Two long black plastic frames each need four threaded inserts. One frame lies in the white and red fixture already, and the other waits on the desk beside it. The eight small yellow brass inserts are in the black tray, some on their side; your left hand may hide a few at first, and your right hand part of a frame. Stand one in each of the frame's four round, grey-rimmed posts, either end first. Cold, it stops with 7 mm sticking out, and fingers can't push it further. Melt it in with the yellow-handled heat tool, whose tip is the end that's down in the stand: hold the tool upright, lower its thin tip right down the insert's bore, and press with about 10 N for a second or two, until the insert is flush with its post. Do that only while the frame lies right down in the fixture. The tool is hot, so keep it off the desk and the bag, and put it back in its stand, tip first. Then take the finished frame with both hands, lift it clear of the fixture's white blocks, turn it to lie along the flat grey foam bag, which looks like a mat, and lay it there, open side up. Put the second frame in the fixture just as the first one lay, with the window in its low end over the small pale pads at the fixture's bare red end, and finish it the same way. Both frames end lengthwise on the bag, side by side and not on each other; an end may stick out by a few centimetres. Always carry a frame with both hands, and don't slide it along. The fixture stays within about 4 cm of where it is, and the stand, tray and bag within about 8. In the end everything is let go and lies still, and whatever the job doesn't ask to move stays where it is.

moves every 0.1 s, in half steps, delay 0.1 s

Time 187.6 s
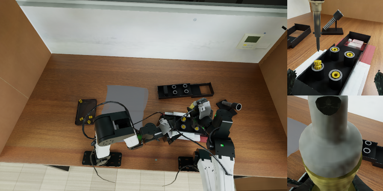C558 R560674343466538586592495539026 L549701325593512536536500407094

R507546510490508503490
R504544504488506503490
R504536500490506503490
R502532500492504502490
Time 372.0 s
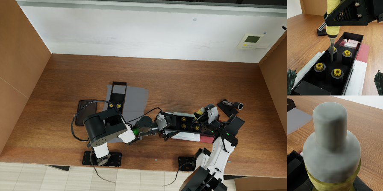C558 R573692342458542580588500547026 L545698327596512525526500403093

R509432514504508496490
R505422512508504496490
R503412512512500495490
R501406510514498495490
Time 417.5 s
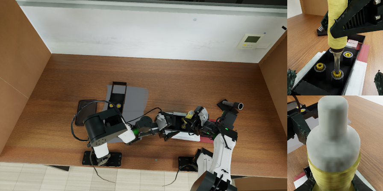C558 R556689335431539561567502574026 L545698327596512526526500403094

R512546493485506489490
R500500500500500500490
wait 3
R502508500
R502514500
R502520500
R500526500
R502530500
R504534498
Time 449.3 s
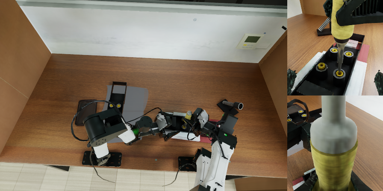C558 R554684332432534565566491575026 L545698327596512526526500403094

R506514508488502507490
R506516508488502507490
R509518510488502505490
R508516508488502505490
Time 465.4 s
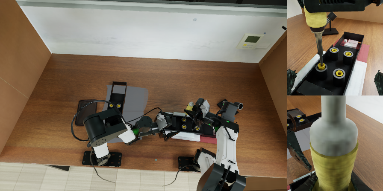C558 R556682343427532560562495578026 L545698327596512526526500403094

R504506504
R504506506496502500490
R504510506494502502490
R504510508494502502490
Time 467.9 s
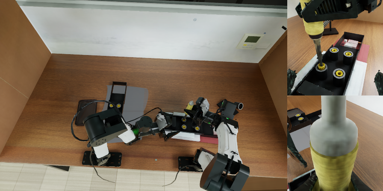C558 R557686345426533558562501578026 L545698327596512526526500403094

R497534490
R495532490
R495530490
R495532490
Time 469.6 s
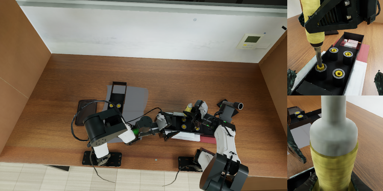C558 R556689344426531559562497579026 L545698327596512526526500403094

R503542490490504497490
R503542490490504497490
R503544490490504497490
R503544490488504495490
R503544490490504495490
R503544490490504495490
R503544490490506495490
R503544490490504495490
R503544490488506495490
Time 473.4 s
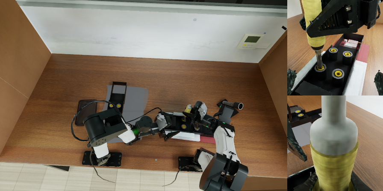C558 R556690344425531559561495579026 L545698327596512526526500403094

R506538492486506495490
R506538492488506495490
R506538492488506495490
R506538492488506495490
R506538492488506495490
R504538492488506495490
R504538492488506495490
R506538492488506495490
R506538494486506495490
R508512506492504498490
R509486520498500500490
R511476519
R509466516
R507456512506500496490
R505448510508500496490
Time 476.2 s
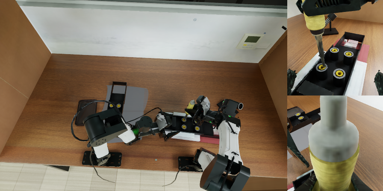C558 R558683345427537558563504577026 L545698327596512526526500403094

R494466502512496503490
R494476500508496506490
R496484500504496504490
R498490502
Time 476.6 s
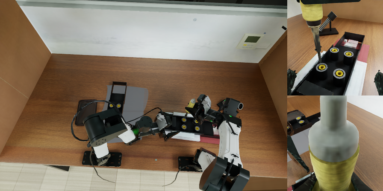C558 R557679345426534558562502578026 L545698327596512526526500403094

R498496500
hold
R500506500
R500506500
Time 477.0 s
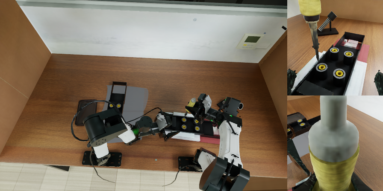C558 R557678345426533558562501579026 L545698327596512526526500403094

R500504500
R502504500
hold
hold
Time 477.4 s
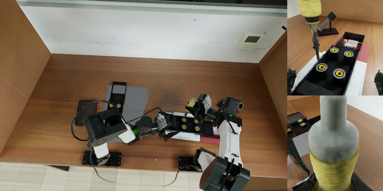C558 R557678345425533558562502579026 L545698327596512526526500403094

hold
hold
R504474500500504500490
R508446500500506502490
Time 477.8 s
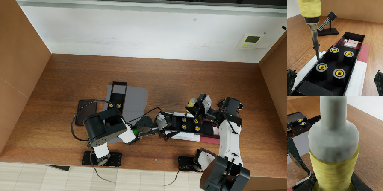C558 R557678345425533557561503579026 L545698327596512526526500403094

R540446500500524508490
R572462498501544516490
R594484491495558526490
R595498487492560534490
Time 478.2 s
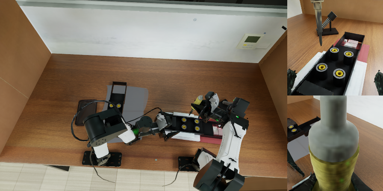C558 R565670345435530569573502568026 L545698327596512526526500403094

R597510485488562543490
R597514485488562545490
R595514483489564549490
R595516483487564553490
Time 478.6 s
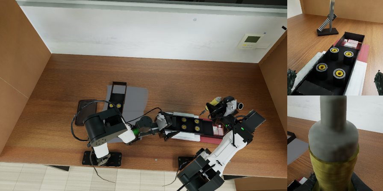C558 R586669344464522591593511534026 L545698327596512526526500403094

R597520483487566557490
R605526484487568559490
R611524484487572557490
R617520486489576555490
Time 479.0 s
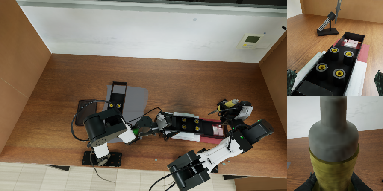C558 R602667342491518598596529503026 L545698327596512526526500403094

R625512485491578551490
R631510483493582548490
R639502479494584544490
R645486478498588536490
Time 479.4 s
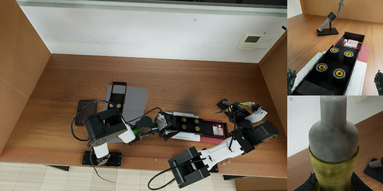C558 R616668341516522596585546475026 L545698327596512526526500403094

R647480474500588532490
R645488472500590534490
R641490473500588532490
R639490471500588530490
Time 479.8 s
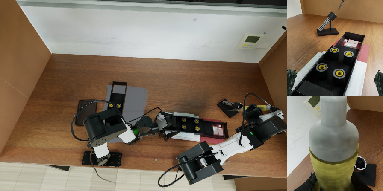C558 R638668339548534581555560442026 L545698327596512526526500403094

R638492465500590530490
R636494463500590530490
R624518457496590532490
R612542454492588534490
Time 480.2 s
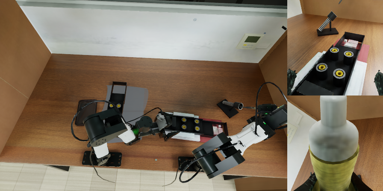C558 R655670338565546561523564427026 L545698327596512526526500403094

R573548472493570522490
R540540492496552508490
R518514497500536498490
R517496489502526494490
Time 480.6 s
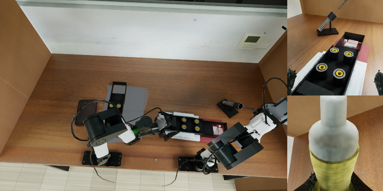C558 R664679338570559539493561421026 L545698327596512526526500403094

R517494481500522494490
R515494483500516494490
R513494485500514494490
R513494487500512494490
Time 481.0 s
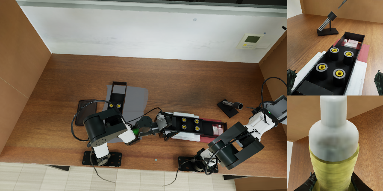C558 R665679337572559537490561422026 L545698327596512526526500403094

R509498487498510496490
R506500492498508498490
R502502496
hold
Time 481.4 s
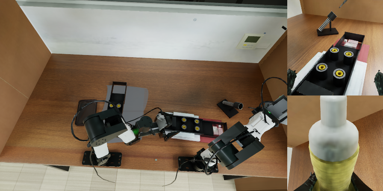C558 R666678335575558533487561422026 L545698327596512526526500403094

hold
hold
hold
R492518506
R485532513498498504490
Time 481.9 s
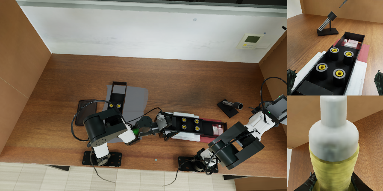C558 R666678336576557532487561422026 L545698327596512526526500403094

R479546517496500506490
R477552515496500506490
R481548515
R481546515
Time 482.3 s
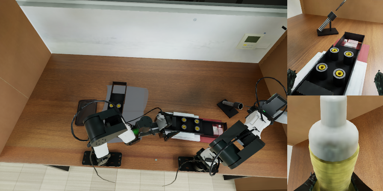C558 R664683340575557534489562422026 L545698327596512526526500403094

R481546517496504504490
R479546517496504504490
R481546515496504504490
R483544513
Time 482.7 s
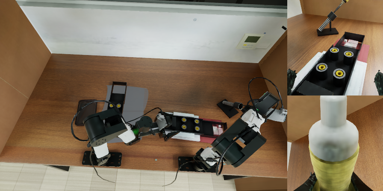C558 R661687344576556533489562422026 L545698327596512526526500403094

R479552515496502504490
R475558517496500506490
R471562522496498508490
R467566524495498510490
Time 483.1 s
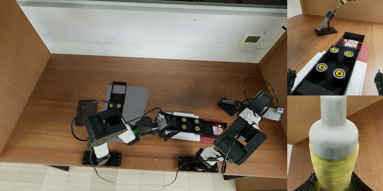C558 R659691349577555533489562422026 L545698327596512526526500403094

R475556519496500508490
R479546515496502504490
R479548513496504504490
R481546513496504502490
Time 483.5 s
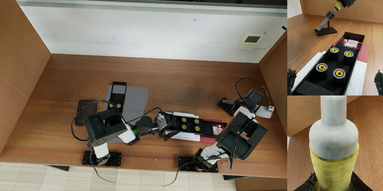C558 R656697354575556534489562422026 L545698327596512526526500403094

R483542511496504502490
R482540509496504502490
R488528501
R494520492
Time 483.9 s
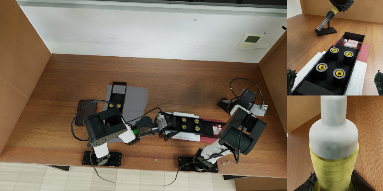C558 R654701357576556534489562422026 L545698327596512526526500403094

R495518490
R495518490
R495518490
R495518490
R495518490
R496518492
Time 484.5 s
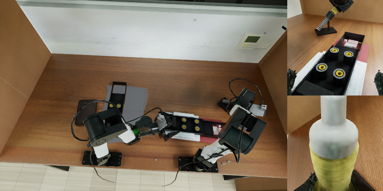C558 R654701357576555533489562423026 L545698327596512526526500403094

R496516492
R496516494494500504490
R496514494494498504490
R496514494494498502490
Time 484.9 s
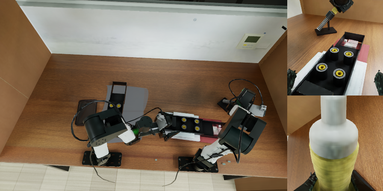C558 R654701357577555533488563423026 L545698327596512526526500403094

R496514494
R496512496
R496512496
R496510496
R498508496
R498508498
R498508498
R498508498
R498508498
R498508498
R498508498
R498506498
R498504496
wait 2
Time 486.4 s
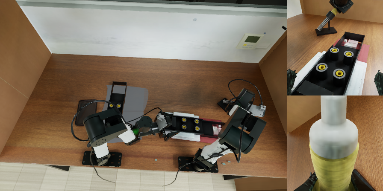C558 R653702357576556533488562423026 L545698327596512526526500403094

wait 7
R500500496500502502535 L513480511501508520500
R500500496500502502535 L525460523502516540500
R502496500502502500527 L530426528510524544494
R511472511510502495500 L532410528514532541494
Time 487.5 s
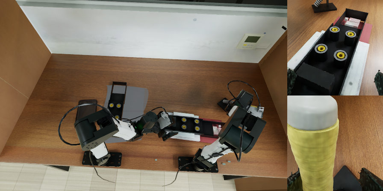C558 R652706355574560530487557419059 L546701329589540520522499402091

R511472509510502495500 L521444519511534550493
R511472511510502495500 L517462517511536554500
R484454499510502495506 L521470521509536556495
R457438488510502495506 L519484525507536560500
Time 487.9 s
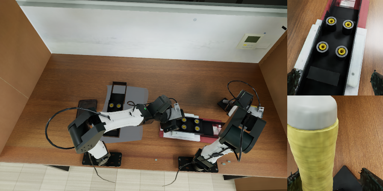C558 R652706355574560530487557419061 L546697330572569506508500400084

R437420479512502493509 L511510525505532558495
R431414476514504493506 L501534524503530556500
R428432464504502500507 L504554530504522538500
R425450452496502508500 L512560539507516520500
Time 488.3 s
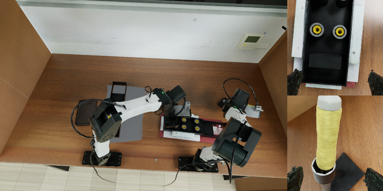C558 R639697350572562531488555417073 L545702333540591493492496400079

R414488432479496521461 L509536528506510508500
R406518421466492532460 L507512520504506502500
R401534417460490538480 L509496518504502496500
R398538425460488540500 L509494516
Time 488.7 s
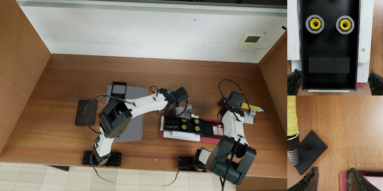C558 R622703333557581512484525405035 L545707334536593492488496401079

R398536433462490540500 L507496514
R401538437464492538500 L505496512
R426544460483498523500 L507496512
R447556477499502512500 L506498506
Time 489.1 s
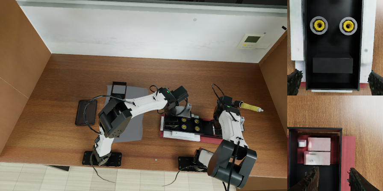C558 R607709321540591494489498401034 L545706335537593493488497401079

R469542486502506506500 L504502502
R486516499506508502500
R496498508510506499500
R496498508508504500500
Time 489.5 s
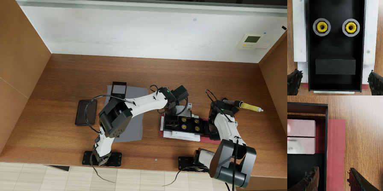C558 R602716317536593490489493401034 L546707336537593493488498401079

R496498508508504500500
R498498508508504500500
R498498506508504500500
R498498504
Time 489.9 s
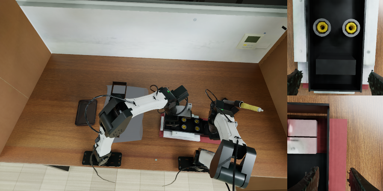C558 R602716317537593491488496401034 L546707336537593493488498401079

hold
hold
hold
hold
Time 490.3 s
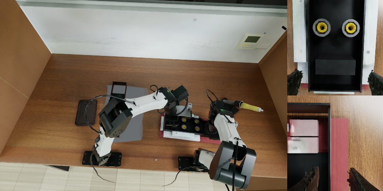C558 R602715318537593493487497401034 L546707336537593493488498401079

R500520504 L496520500
R498540506 L494540498
R498552500 L486560495
R498556496492500502500 L475576487495500510500
R500550496492500502500 L477568487495500510500
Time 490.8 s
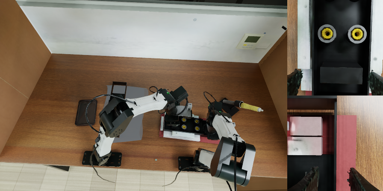C558 R602722320537593495487500401034 L548711338541591495488500401079

R498546494494500502500 L479556487497502510500
R500528494 L481538489496502508500
R500514494 L483528489496500508500
R502506498 L483524489496500506500
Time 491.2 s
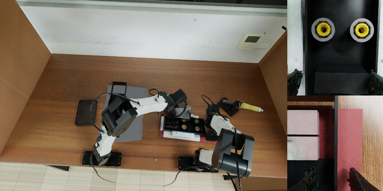C558 R602727320537593494487499401034 L547715337540592494487499401079

R502506498 L485522491496500506500
R502504498496500500466 L483522489496500506460
R502504498496500500466 L483522489496500508460
R502504498496500500489 L484520493498500508460
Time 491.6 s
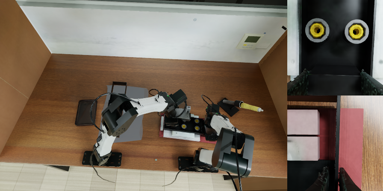C558 R602728320537593494487499401007 L548716337540591493487498401059

L484520495500500508460
L484520495500500508460
L484518495500500508490
L484518495500500506490
L484518495500500506490
L484518495498500508490
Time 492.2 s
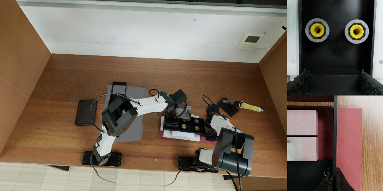C558 R602728320537593494486499401003 L548716337540591493487498401059

L484518495498500508490
L484518495500500508490
L484518495500500508490
L484518495498500508490
L484518495498500508490
L484518495498500508490
L484518495500500508490
L484518495500500508490
L484518495498500508490
L484518495498500508490
L484518495498500508490
L484518495500500508490
L484518495500500508490
L484518495498500508490
R502478498 L492486498498500508490
R502454498 L500456502498500508490
R504440504 L502442506
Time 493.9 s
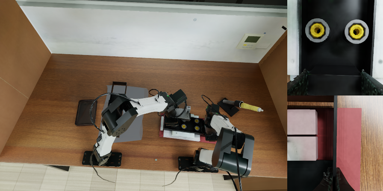C558 R601727319535593492486497401003 L547714336538592492487496401059

R509434510 L506440508
R511436509504498496498 L506444508
R513434519506496494498 L507442512508498498490
R513432525510496493498 L509438514510498497490
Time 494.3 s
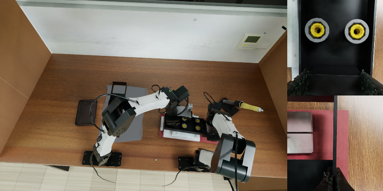C558 R601720317534593489486494401003 L547708335536593488486493401059

R511432525510496495498 L507434514510498497490
R509432526510494495498 L503434514512496497490
R507432528510494495498 L503434512512496495490
R485444551512478495498 L470446504512478495490
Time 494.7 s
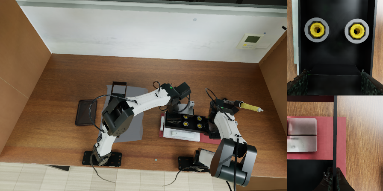C558 R601714317535593489486493401003 L547702335536593488486492401059

R462456574512462497498 L440458497514462495490
R439468591510450497498 L415468488512450497490
R431472596508446498498 L409476485510444497490
R423476596506444500498 L411480485510444497490
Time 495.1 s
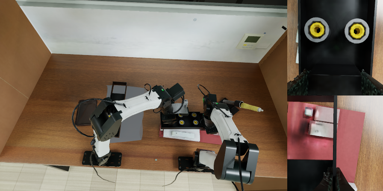C558 R595710326538592498504496400003 L538699334538592497505495400059

R421476598506444498498 L413480487512444497490
R413476601506444498498 L417482488512442499490
R411476599506444498498 L417484488512442499490
R405474597506444498498 L421484490512442499490
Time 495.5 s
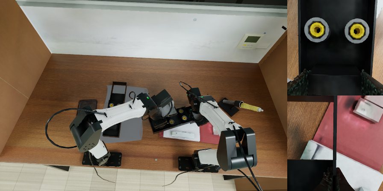C558 R581710340537592510534497406003 L525699330538592509534496406059

R403474595506444498498 L423486490512442499490
R397474596506444498498 L425488490512442499490
R391474594506442498498 L427488490512442499490
R383474590506442498498 L427490492512442499490
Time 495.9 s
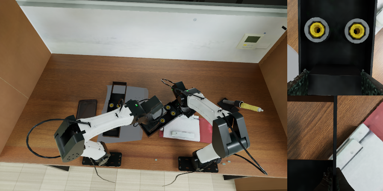C558 R562709356532592523563498422003 L512699328533592523564497423059

R378474589506444498498 L430490494512442501490
R374476587506444496498 L432490496512442501490
R370476585506444498498 L434492497512442501490
R366476581506444496498 L434494501514444501490
